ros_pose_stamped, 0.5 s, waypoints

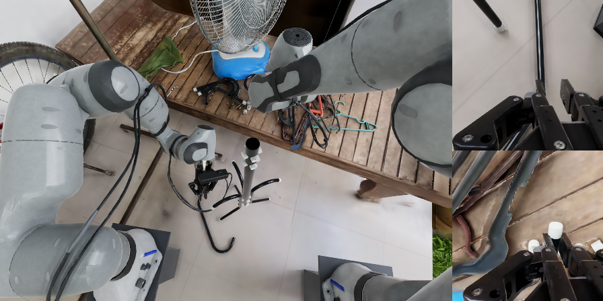R 587 -24 378, 15 15 -98, -70 71 0, 12. L 247 200 92, -66 4 -75, -44 79 42, 23. Camera 69 1 1067, 40 12 -91, 15 -99 -6
right_pose: {position: {x: 0.5873, y: -0.0245, z: 0.3783}, orientation: {x: -0.378, y: 0.920, z: 0.043, w: 0.099}}
right_gripper: {position: 0.0123}
left_pose: {position: {x: 0.2475, y: 0.2000, z: 0.0918}, orientation: {x: 0.297, y: -0.888, z: -0.129, w: 0.326}}
left_gripper: {position: 0.0230}

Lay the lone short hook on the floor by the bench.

right_pose: {position: {x: 0.5857, y: -0.0254, z: 0.3966}, orientation: {x: -0.377, y: 0.920, z: 0.042, w: 0.099}}
right_gripper: {position: 0.0000}
left_pose: {position: {x: 0.2481, y: 0.1992, z: 0.0944}, orientation: {x: 0.298, y: -0.887, z: -0.128, w: 0.329}}
left_gripper: {position: 0.0233}
